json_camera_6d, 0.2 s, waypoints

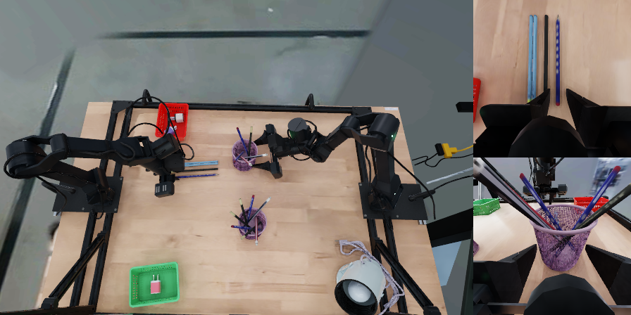R 59 -8 1081, -94 20 28, -7 -90 42, 77. L -210 62 1076, 37 35 86, 7 91 -41, 25. Camera 1036, 2 -40 -92
{"right": {"position": [0.059, -0.008, 1.081], "rotation": [-0.335, -0.381, -0.862, -0.067, -0.903, 0.425], "gripper": 0.077}, "left": {"position": [-0.210, 0.062, 1.076], "rotation": [0.927, -0.210, -0.310, 0.071, 0.911, -0.406], "gripper": 0.025}}

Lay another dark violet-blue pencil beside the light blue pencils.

{"right": {"position": [0.058, -0.008, 1.081], "rotation": [-0.335, -0.381, -0.862, -0.068, -0.902, 0.425], "gripper": 0.036}, "left": {"position": [-0.202, 0.056, 1.071], "rotation": [0.922, -0.261, -0.284, 0.124, 0.897, -0.424], "gripper": 0.025}}
